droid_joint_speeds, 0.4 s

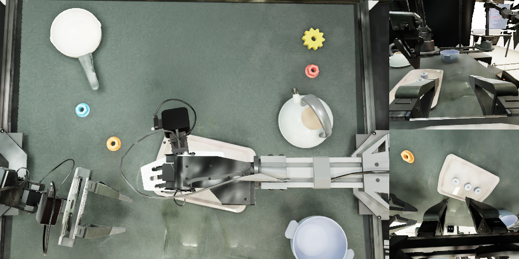R joints 0 28 -16 -1 78 80, -1 16 109, 0 -1 -100, 18 -98 1, 40. L joints -15 15 77 0 -90 1, -79 137 113, -23 -97 0, -97 23 0, 50. Camera 7 17 856, 11 -3 -99, 0 -100 3

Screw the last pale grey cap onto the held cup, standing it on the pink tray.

[0.00, 0.00, 0.01, 0.00, 0.00, 0.00, 0.19, 0.00, 0.00, 0.00, 0.00, 0.00, 0.00, 0.01]
